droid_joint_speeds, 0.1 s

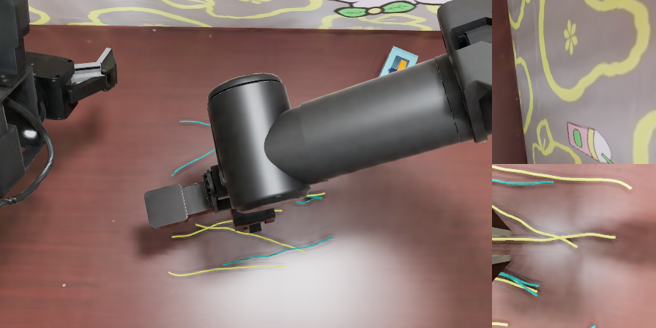R joints -85 -10 117 -105 -65 64 5, 296 -1 32, 1 1 -100, 97 26 1, 18. L joints -1 13 5 -142 26 83 8, 462 223 218, 81 -12 -58, -15 -99 0, 107. Camera 135 3 842, 27 0 -96, 2 -100 1

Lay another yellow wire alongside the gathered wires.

[0.25, -0.06, -0.16, 0.06, 0.27, 0.15, 0.10, 0.83, 0.00, 0.00, 0.00, 0.00, 0.00, 0.00, 0.00, 0.00]
